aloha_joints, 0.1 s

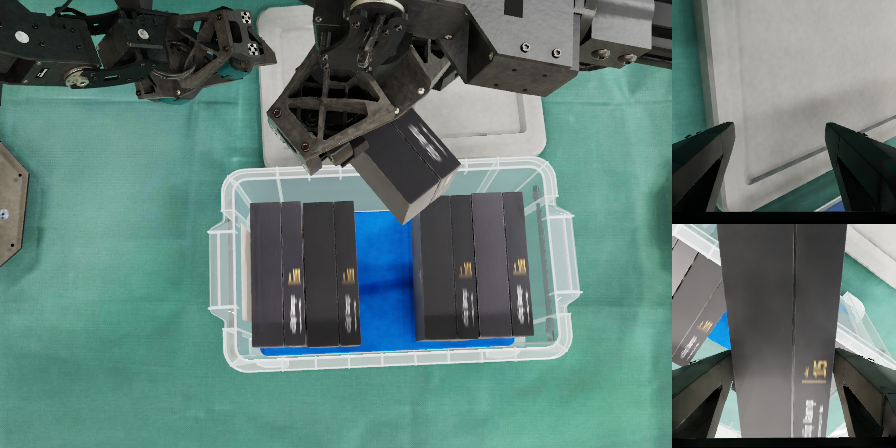R joints -5 22 -35 0 104 46, 31 -16 272, -1 -2 -100, 64 -77 1, 52. L joints 25 -4 51 1 -1 -76, 153 111 87, 28 -63 -73, 5 -75 66, 49. Camera -153 9 790, 18 1 -98, 1 -100 -1
[0.428, -0.068, 0.896, 0.009, -0.012, -1.318, 0.75, -0.083, 0.377, -0.603, 0.003, 1.820, 0.803, 0.80]

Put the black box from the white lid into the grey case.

[0.418, -0.002, 0.581, -0.010, 0.585, -1.285, 0.77, 0.065, 0.302, -0.511, 0.003, 1.783, 1.354, 0.17]
